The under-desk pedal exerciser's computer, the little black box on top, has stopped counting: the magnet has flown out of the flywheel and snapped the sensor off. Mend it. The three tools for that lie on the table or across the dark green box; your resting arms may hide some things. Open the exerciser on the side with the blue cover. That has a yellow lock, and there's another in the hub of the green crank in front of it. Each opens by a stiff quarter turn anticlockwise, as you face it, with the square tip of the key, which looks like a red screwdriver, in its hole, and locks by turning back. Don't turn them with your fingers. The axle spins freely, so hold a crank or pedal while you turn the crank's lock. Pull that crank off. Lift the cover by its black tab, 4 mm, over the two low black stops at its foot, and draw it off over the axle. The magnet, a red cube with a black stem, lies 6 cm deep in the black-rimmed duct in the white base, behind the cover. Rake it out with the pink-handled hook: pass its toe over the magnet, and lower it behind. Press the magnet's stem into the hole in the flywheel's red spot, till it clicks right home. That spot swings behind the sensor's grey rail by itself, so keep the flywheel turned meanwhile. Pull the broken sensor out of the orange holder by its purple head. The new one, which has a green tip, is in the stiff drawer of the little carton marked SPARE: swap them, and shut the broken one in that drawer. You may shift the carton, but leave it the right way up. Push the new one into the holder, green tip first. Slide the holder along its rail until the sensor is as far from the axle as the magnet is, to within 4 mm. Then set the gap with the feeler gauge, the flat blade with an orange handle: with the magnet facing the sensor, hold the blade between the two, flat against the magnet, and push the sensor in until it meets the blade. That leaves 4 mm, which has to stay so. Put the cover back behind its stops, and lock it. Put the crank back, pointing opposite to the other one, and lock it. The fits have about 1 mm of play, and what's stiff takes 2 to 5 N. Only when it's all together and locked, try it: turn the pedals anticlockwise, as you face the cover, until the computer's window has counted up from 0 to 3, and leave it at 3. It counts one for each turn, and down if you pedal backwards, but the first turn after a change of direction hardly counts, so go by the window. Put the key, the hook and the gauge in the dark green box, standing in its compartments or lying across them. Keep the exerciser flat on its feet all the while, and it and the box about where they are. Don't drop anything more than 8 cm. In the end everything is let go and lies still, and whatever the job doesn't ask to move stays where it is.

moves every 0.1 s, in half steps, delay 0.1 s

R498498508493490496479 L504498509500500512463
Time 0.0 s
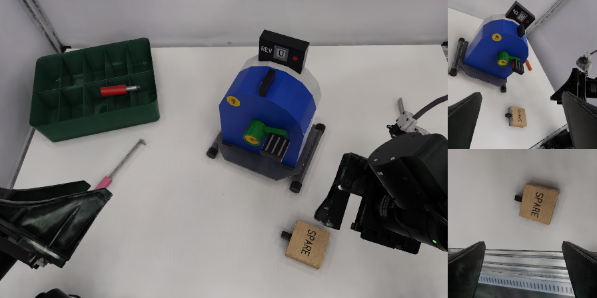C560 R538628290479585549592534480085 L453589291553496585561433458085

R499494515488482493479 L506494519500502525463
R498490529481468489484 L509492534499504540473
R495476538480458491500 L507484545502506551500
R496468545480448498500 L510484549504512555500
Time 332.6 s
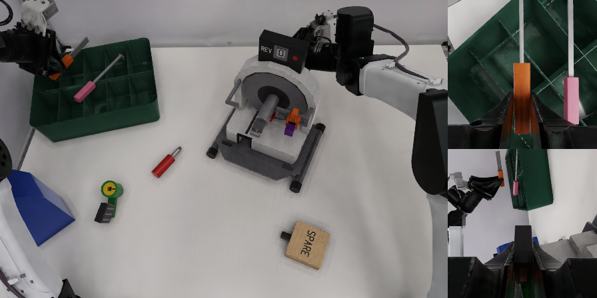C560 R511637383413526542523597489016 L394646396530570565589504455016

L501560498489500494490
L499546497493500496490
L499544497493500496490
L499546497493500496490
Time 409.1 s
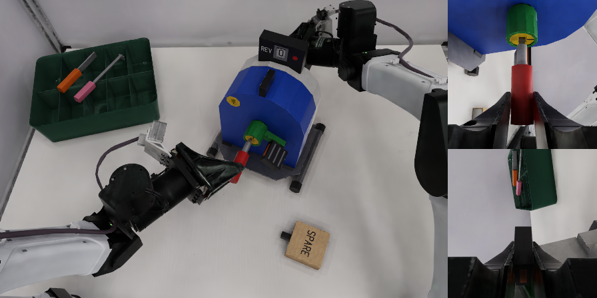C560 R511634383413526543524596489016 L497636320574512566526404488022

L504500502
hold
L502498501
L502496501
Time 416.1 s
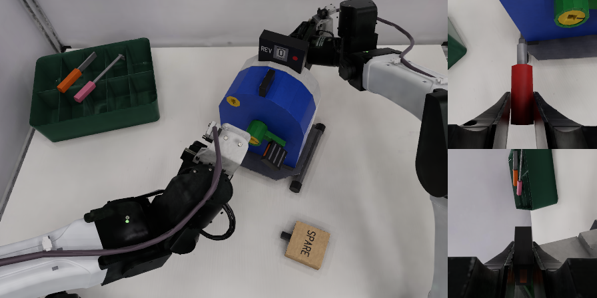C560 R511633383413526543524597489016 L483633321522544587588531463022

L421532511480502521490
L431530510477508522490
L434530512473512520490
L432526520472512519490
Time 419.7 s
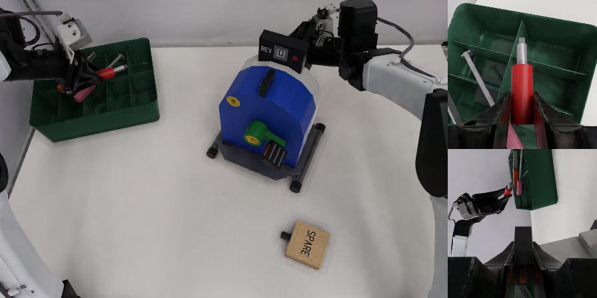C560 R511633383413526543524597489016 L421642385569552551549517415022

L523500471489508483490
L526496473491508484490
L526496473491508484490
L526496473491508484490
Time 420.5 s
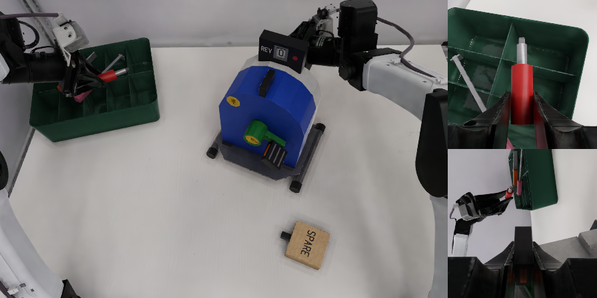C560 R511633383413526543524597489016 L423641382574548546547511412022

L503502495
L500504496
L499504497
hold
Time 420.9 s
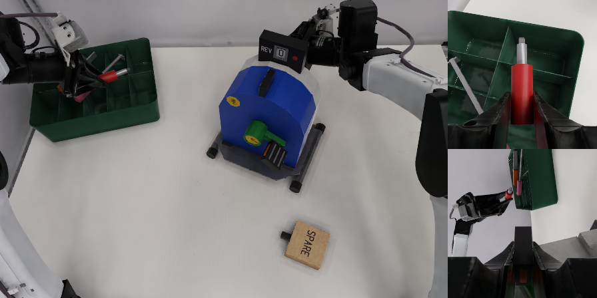C560 R511633383413526543524597489016 L424641381575548546547510412022

hold
hold
hold
hold
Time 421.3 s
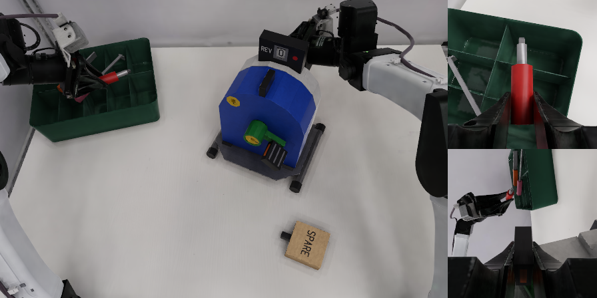C560 R511633383413526543524597489016 L424642381575548545547509412022

hold
L499526502496500500490
L499554502489500499490
L499570502485500499490
L499584502481500497490
L499568502485500499490
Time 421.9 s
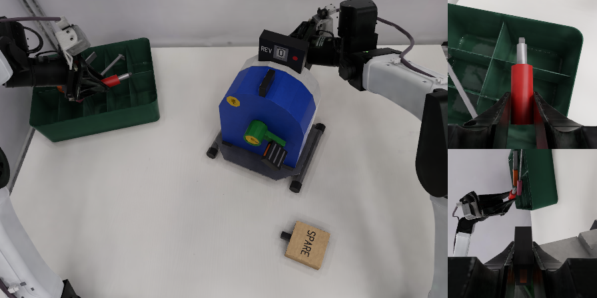C560 R511633383413526543524597489016 L424647381576549543547504412022

L499542502491500500490
L498520504
L498512504
L498512504
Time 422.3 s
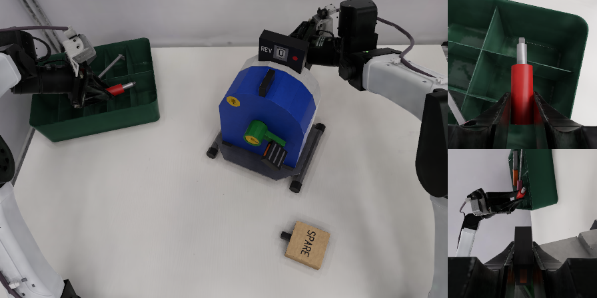C560 R511633383413526543524597489016 L424652380576550541547500412022

L498514504
L498514504
L498512504
L498508504
L498504504
L498498504501500503515
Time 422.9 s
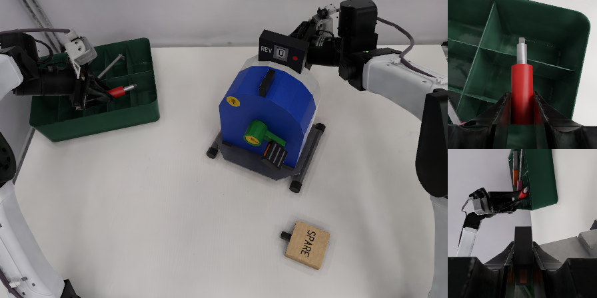C560 R511633383413526543524597489016 L424654380576550540547499412022

L498496504501500503515
L498496504501500503515
L499496502
L500500500
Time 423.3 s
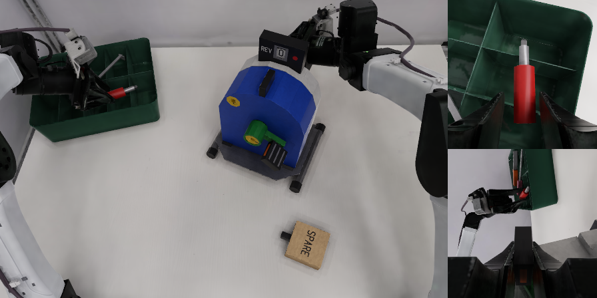C560 R511633383413526543524597489016 L424653381576551541548500412036

hold
hold
L503466499506500501500
L504432500513500505500
L537410486516498516522
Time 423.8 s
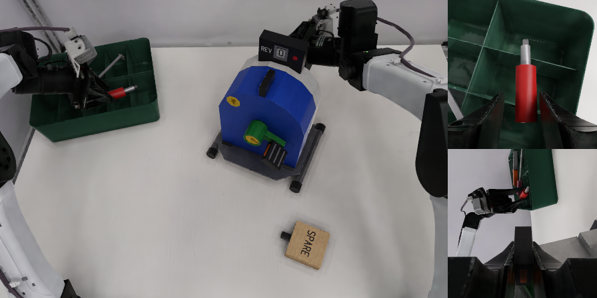C560 R511633383413526543524597489016 L424653381576551541548500412036

L568388476520496527522
L593390464520492529516
L599410465520490529500
L582446467515484527500
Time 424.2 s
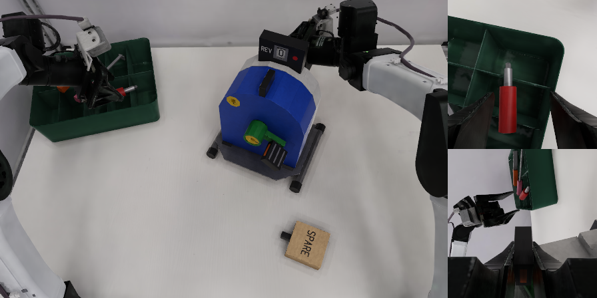C560 R511633383413526543524597489016 L438639375570557544545513412058

L539480483508482518500
L530492482509478516500
L537486479514478517500
L558480465517480519500
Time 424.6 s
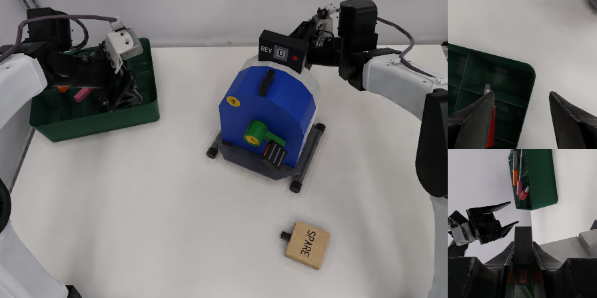C560 R511633383413526543524597489016 L445640371562563546548516414058

L550464479520486513500
L548462483526484512500
L540472481526482512500
L546488466523478512500
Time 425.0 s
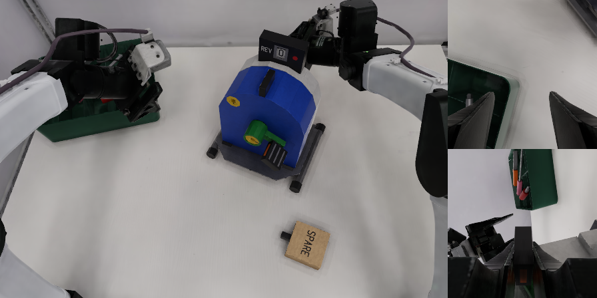C560 R511633383413526543524597489016 L455640364554566552549525417058

L543480476523484508500
L545474477527484505500
L540474476530482503500
L545482463532480504500
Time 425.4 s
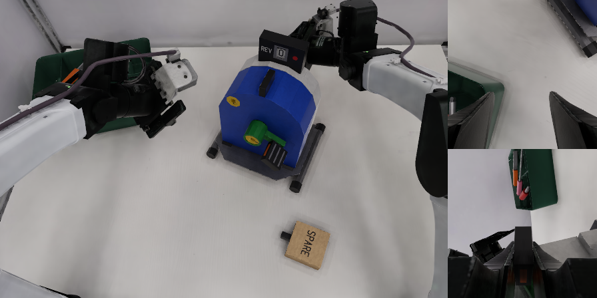C560 R511633383413526543524597489016 L463642356548567557549533419058

L540478472529484502500
L540474476532482499500
L536472476536480497500
L542480461537480495500
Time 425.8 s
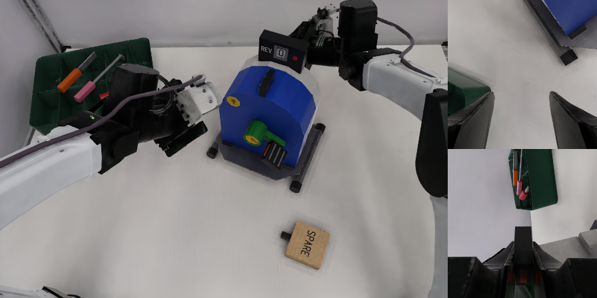C560 R511633383413526543524597489016 L472644349544564563549542424058

L535476469533484493500
L535468474535484490500
L534466475537482486500
L540472460539480487500
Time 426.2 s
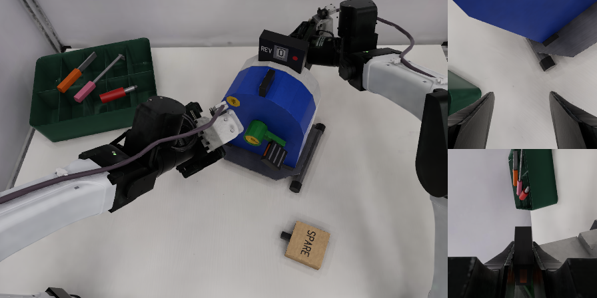C560 R511633383413526543524597489016 L479646340542558570549550429058

L552470446539484483500
L548464449541482479500
L540458456540480476500
L539452458540480472500
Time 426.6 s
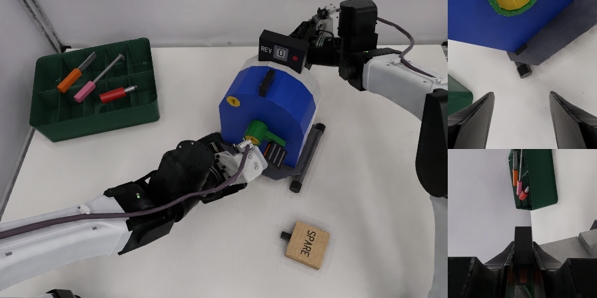C560 R511633383413526543524597489016 L490648328544550575547559434058

L542450457540478469500
L544454453536480467500
L545460452532480467500
L539466458527478467500
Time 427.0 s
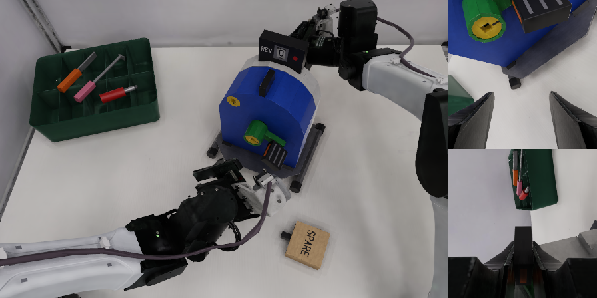C560 R511633383413526543524597489016 L499644318547535581552564443058

L530468466522478469500
L522468473519480469500
L510466485515482472500
L511466504513482473500
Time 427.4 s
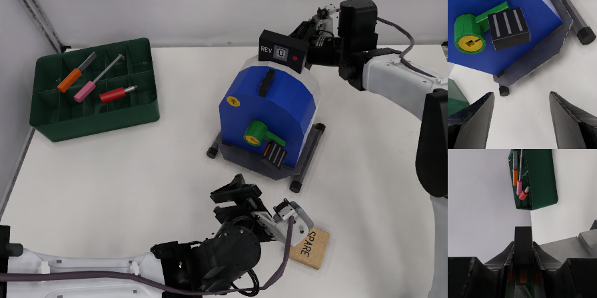C560 R511633383413526543524597489016 L506643311547525585557565450058

L512468516511484476500
L514470519508486477500
L516468520508490477500
L514468519507490479500
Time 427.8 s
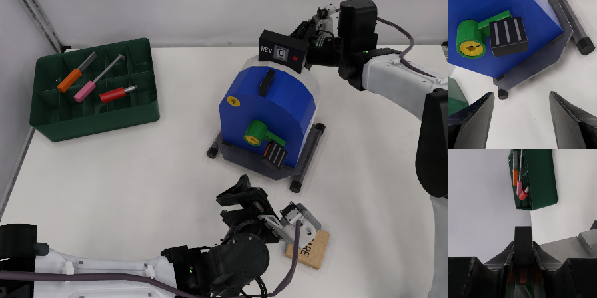C560 R511633383413526543524597489016 L508643312545521587560564453058

L514470519507490479500
L512472520508490481500
L509472521507490483500
L501472519506492485500
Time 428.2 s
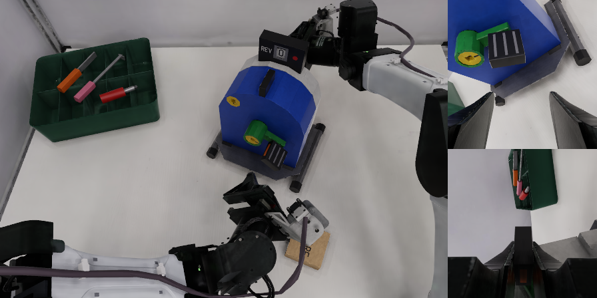C560 R511633383413526543524597489016 L512643313545519587562563454058

L498472517506492485500
L494472515506492485500
L495474513505492487500
L493476512505492487500
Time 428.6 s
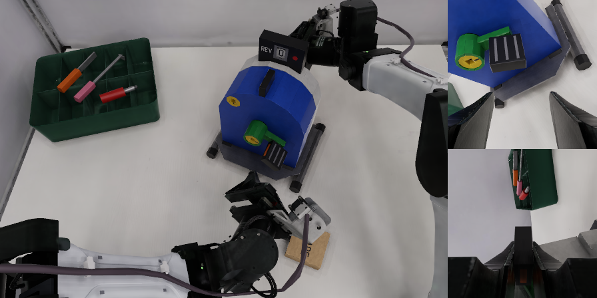C560 R511633383413526543524597489016 L512642313545518587563562454058

L493476512504492489500
L494478511504492489500
L495482509505494491500
L498486504503496495500
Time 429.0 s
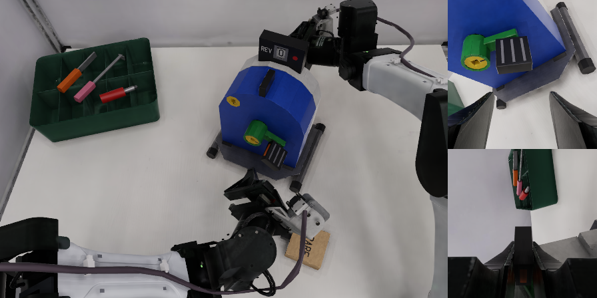C560 R511633383413526543524597489016 L511640315543516589567560457058

L499492502
hold
hold
hold
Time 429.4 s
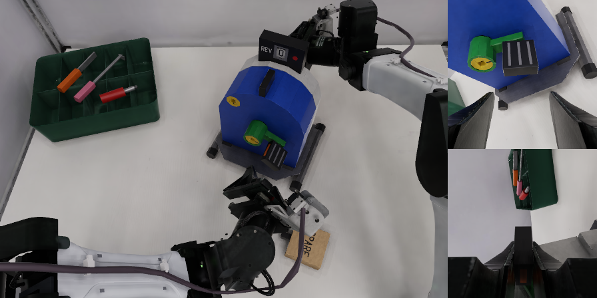C560 R511633383413526543524597489016 L511639315542514590569560458058

L508502518500502500500
L516506538
L523508554499504497500
L531518560498508499500
L528520536497512501500
L526514514499512502500
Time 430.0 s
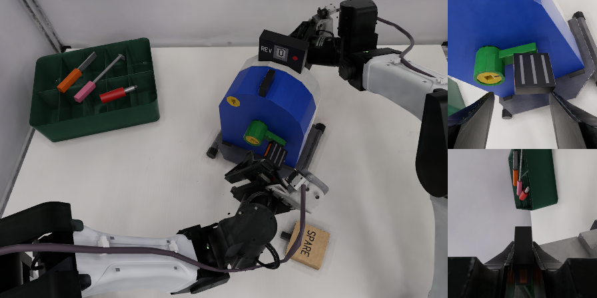C560 R511633383413526543524597489016 L512640323540514591570560460058

R500504500 L522506514499510497500
R500506500 L517504502499508497500
R500506500 L513506500498508499500
R498506499 L512508502498506499500
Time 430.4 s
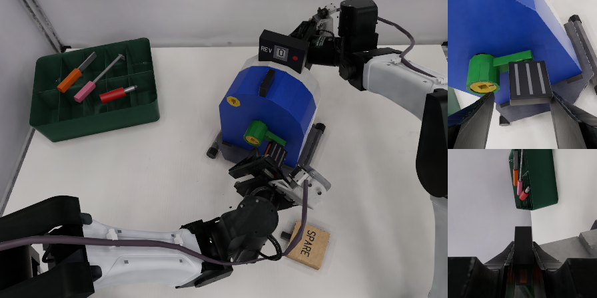C560 R511633383413526543524597489016 L514640325542513590570558459058

R498506499 L511508501
R498506499 L509510500
R500506500500498500540 L507510499499504502460
R500506500500498500540 L507508499499504502460
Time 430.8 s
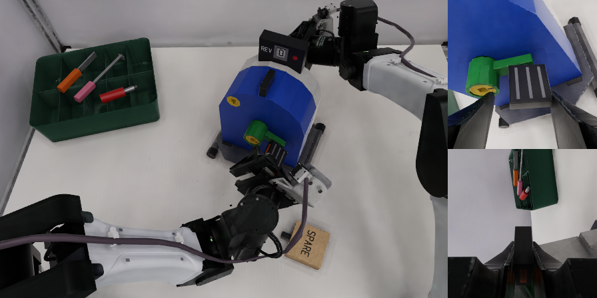C560 R511633382413526542524597491021 L515640325544513589569558457048

R500504500496500503538 L503508499499502502460
R498498504493502505507 L499502502500500500460
R499498506493504505500 L499502502500500500460
R499498506493504505500 L499502502500500500460
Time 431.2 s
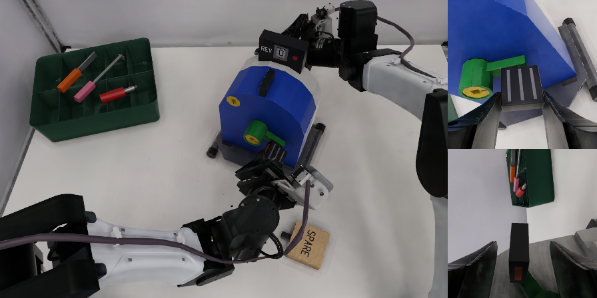C560 R511634381413526541525596493059 L515640325544514589569558456041

R499498506494504503500
R499498506
R528496520499508502500
R556492531502514501500
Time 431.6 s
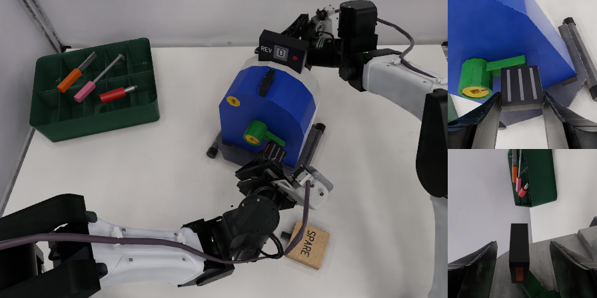C560 R511634381413526541524597489059 L515641325544514589569558457041

R554492530504512500500
R572490535504516500500
R578486536507518499500
R581484535507518499500
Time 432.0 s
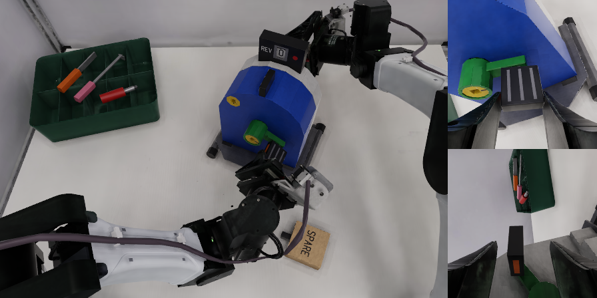C560 R520634386416526547522597487059 L515641325544514589569558457041

R588482535507518499500
R587480532508518498500
R579478527508516498500
R564478521508514498500
